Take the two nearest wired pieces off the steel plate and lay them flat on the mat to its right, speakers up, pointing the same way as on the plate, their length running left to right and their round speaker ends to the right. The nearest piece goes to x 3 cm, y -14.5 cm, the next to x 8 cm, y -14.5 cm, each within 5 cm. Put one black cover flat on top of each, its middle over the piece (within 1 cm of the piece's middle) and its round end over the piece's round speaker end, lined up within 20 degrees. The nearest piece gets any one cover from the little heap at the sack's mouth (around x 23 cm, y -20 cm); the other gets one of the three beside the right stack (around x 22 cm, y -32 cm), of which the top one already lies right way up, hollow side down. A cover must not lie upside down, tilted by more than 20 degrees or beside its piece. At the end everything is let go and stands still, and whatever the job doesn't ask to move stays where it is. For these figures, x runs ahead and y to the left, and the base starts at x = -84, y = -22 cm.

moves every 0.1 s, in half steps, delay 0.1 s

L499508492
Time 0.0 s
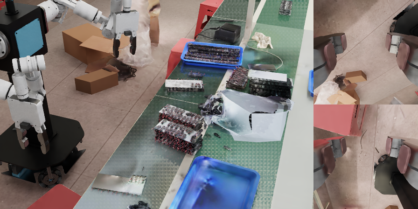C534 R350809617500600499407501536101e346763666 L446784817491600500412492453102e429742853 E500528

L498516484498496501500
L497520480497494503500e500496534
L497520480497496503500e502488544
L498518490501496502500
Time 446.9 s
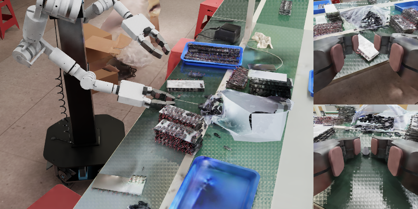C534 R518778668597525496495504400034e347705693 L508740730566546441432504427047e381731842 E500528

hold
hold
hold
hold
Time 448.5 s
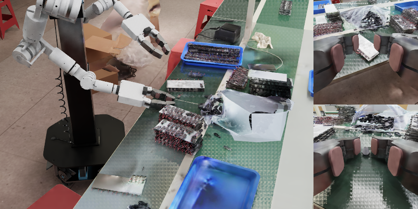C534 R518778668597525496495504400034e347705693 L508740730566546441432504427046e381731842 E500528

R498500500
R496502501
R496502501
R496502499
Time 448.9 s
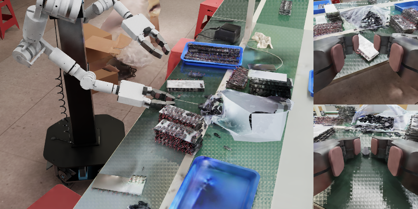C534 R518778668597524496495504400034e347705693 L508740730566546441432504427045e381731842 E500528

R496502499
R494502501
R494500501
R494500499
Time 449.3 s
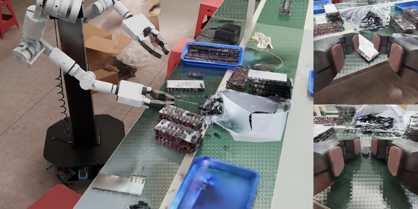C534 R517778668597524496495503400034e346705693 L508740730566546441432504427045e381731842 E500528

R494502499
hold
hold
hold
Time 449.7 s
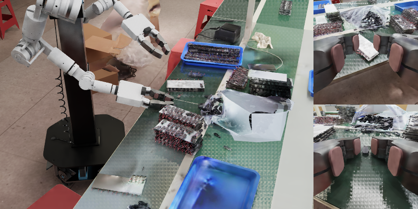C534 R517778668597524496495503400034e346705693 L508740730566546441432504427045e381731842 E500528

R500500500500500500487
R500500500500500500487
hold
hold
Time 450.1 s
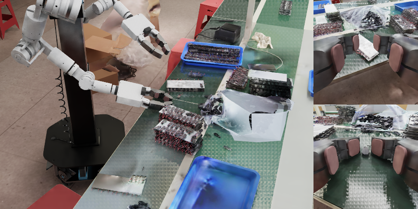C534 R516778668597524496495503400020e346705693 L508740730566546441432504427045e381731842 E500528

hold
hold
hold
hold
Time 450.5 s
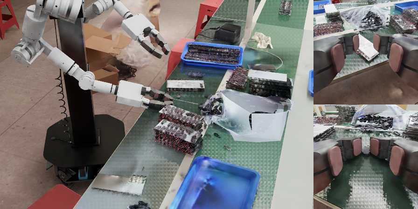C534 R516778668597524496495503400021e346705693 L508740730566546441432504427045e381731842 E500528

hold
hold
hold
hold
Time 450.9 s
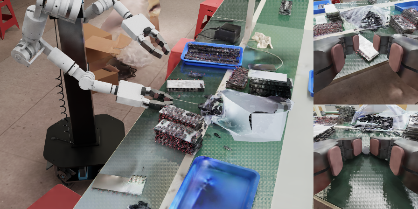C534 R516778668597524496495503400021e346705693 L508740730566546441432504427046e381731842 E500528

hold
hold
hold
hold
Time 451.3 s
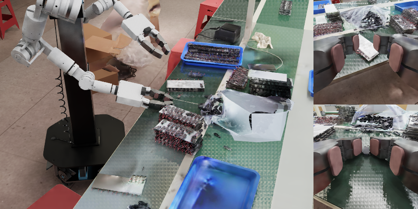C534 R516778668597524496495503400021e346705693 L508740730566546441432504427046e381731842 E500528

hold
hold
hold
hold
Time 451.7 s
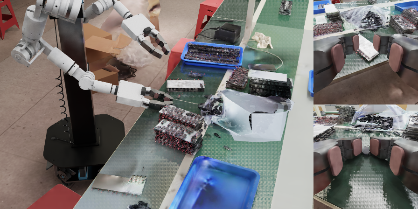C534 R516778668597524496495503400021e346705693 L508740730566546441432504427046e381731842 E500528

hold
hold
hold
hold
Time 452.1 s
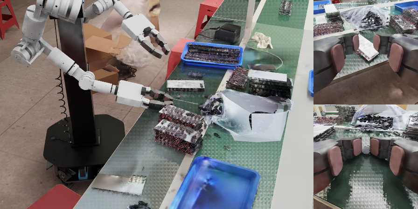C534 R516778668597524496495503400021e346705693 L508740730566546441432504427046e381731842 E500528

hold
hold
hold
hold
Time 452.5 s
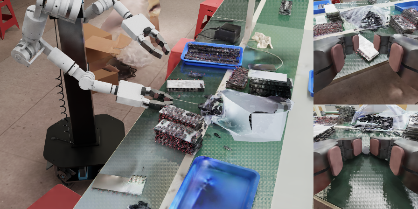C534 R516778668597524496495503400021e346705693 L508740730566546441432504427047e381731842 E500528

hold
hold
hold
hold
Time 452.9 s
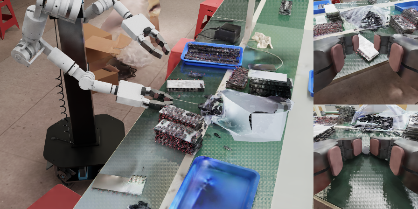C534 R516778668597524496495503400021e346705693 L508740730566546441432504427047e381731842 E500528

hold
hold
hold
hold
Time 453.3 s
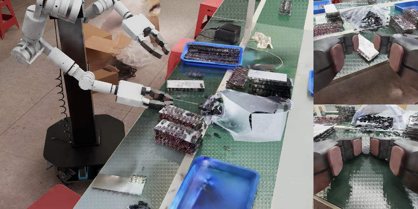C534 R516778668597524496495503400021e346705693 L508740730566546441432504427047e381731842 E500528

hold
hold
hold
hold
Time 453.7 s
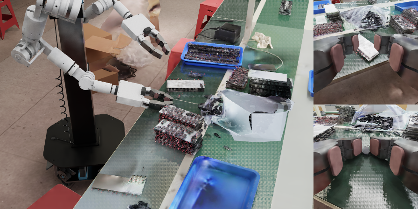C534 R516778668597524496495503400021e346705693 L508740730566546441432504427048e381731842 E500528

hold
hold
hold
hold
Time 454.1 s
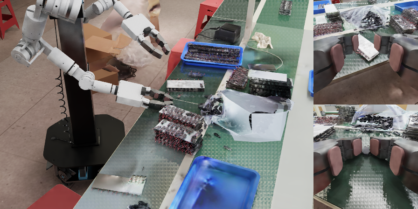C534 R516778668597524496495503400021e346705693 L508740730566546441432504427048e381731842 E500528

hold
hold
hold
hold
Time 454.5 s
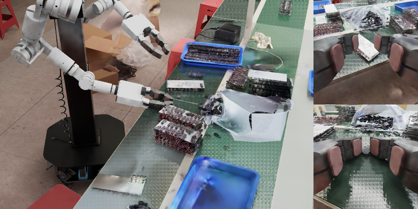C534 R516778668597524496495503400021e346705693 L508740730566546441432504427048e381731842 E500528

hold
hold
hold
hold
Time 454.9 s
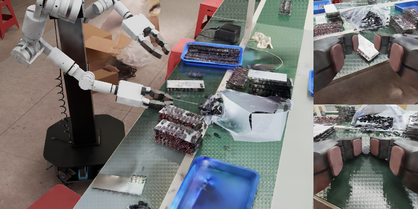C534 R516778668597524496495503400021e346705693 L508740730566546441432504427048e381731842 E500528

hold
hold
hold
hold
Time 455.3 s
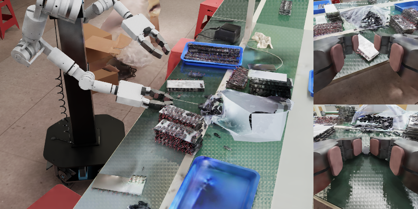C534 R516778668597524496495503400021e346705693 L508740730566546441432504427047e381731842 E500528

hold
hold
hold
hold
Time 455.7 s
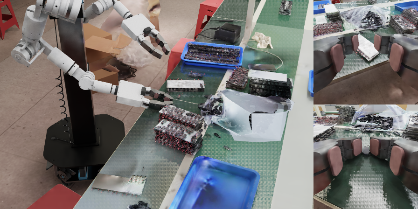C534 R516778668597524496495503400021e346705693 L508740730566546441432504427048e381731842 E500528

hold
hold
hold
hold
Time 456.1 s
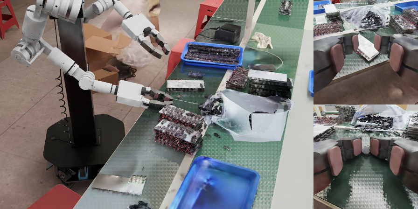C534 R516778668597524496495503400021e346705693 L508740730566546441432504427047e381731842 E500528

hold
hold
hold
hold
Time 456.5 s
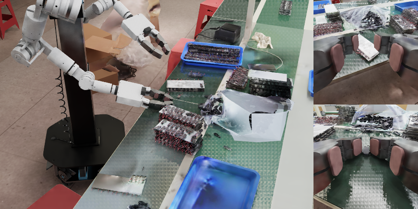C534 R516778668597524496495503400021e346705693 L508740730566546441432504427046e381731842 E500528

hold
hold
hold
hold
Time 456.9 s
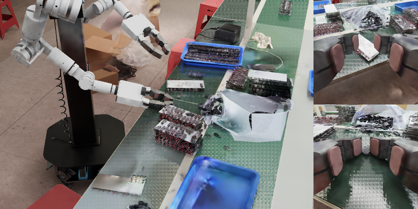C534 R516778668597524496495503400021e346705693 L508740730566546441432504427046e381731842 E500528

hold
hold
hold
hold
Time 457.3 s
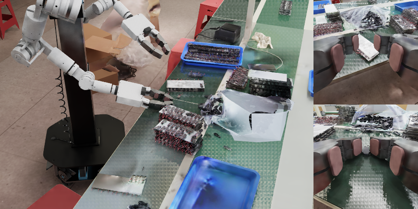C534 R516778668597524496495503400021e346705693 L508740730566546441432504427046e381731842 E500528

hold
hold
hold
hold
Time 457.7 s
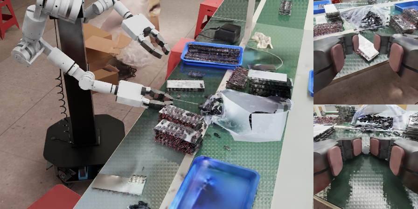C534 R516778668597524496495503400021e346705693 L508740730566546441432504427045e381731842 E500528

hold
hold
hold
hold
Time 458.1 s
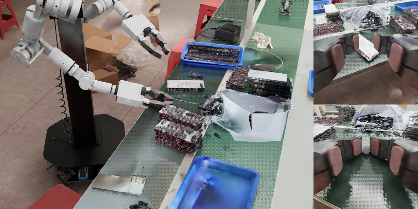C534 R516778668597524496495503400021e346705693 L508740730566546441432504427045e381731842 E500528

hold
hold
hold
hold
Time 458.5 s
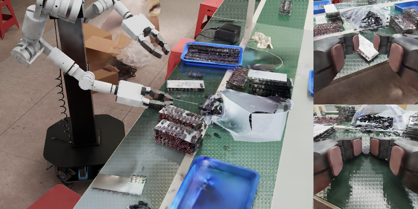C534 R516778668597524496495503400021e346705693 L508740730566546441432504427045e381731842 E500528

hold
hold
hold
hold
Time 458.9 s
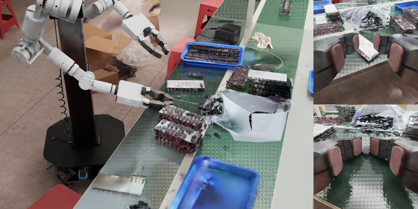C534 R516778668597524496495503400021e346705693 L508740730566546441432504427045e381731842 E500528

hold
hold
hold
hold
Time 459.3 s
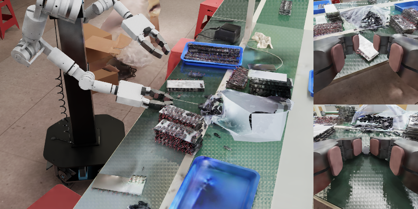C534 R516778668597524496495503400021e346705693 L508740730566546441432504427045e381731842 E500528

hold
hold
hold
hold
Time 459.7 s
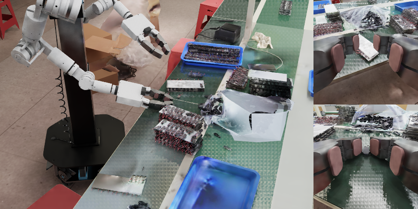C534 R516778668597524496495503400021e346705693 L508740730566546441432504427046e381731842 E500528

hold
hold
hold
hold
